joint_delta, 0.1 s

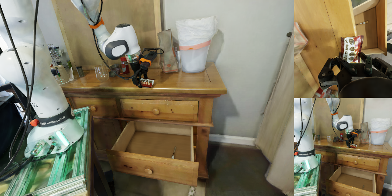R joints 6 6 21 -153 19 176 -122, 434 212 18, 21 19 -96, -73 -62 -29, 77. Camera 224 -584 354, 24 85 -47, 94 -32 -11

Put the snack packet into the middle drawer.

R500498501500501501500493
